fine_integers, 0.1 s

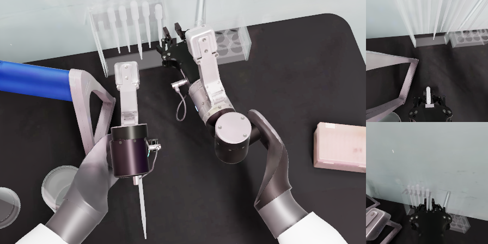R 720 -67 211, 96 25 -11, 26 -97 0, 17. L 570 35 32, 41 -1 -91, -3 -100 0, 22. Camera 178 -4 1002, 41 -6 -91, -15 -99 0
71954,-6750,21116,-21965,-2861,-19767,1713,57024,3463,3152,30690,-431,6511,2208

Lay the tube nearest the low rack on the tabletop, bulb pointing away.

74025,-5742,21022,-21951,-2947,-19762,1654,57422,3251,5810,30630,-427,6799,2346
